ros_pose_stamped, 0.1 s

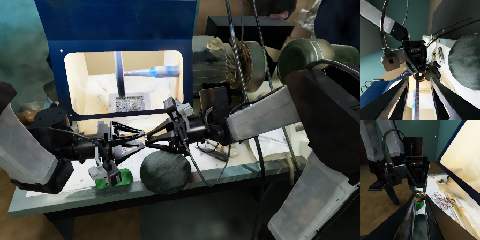R 277 -17 148, -1 98 -18, 100 1 -2, 22. L 277 12 149, 10 -99 -2, -3 1 -100, 42. Camera -84 3 549, 72 -18 -67, -16 -98 9
right_pose: {position: {x: 0.2772, y: -0.0168, z: 0.1481}, orientation: {x: -0.544, y: -0.540, z: -0.447, w: 0.461}}
right_gripper: {position: 0.0224}
left_pose: {position: {x: 0.2771, y: 0.0117, z: 0.1494}, orientation: {x: -0.045, y: 0.711, z: -0.701, w: 0.026}}
left_gripper: {position: 0.0418}

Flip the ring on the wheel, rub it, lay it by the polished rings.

right_pose: {position: {x: 0.2771, y: -0.0168, z: 0.1480}, orientation: {x: -0.544, y: -0.540, z: -0.447, w: 0.461}}
right_gripper: {position: 0.0189}
left_pose: {position: {x: 0.2771, y: 0.0057, z: 0.1504}, orientation: {x: -0.046, y: 0.709, z: -0.703, w: 0.028}}
left_gripper: {position: 0.0425}
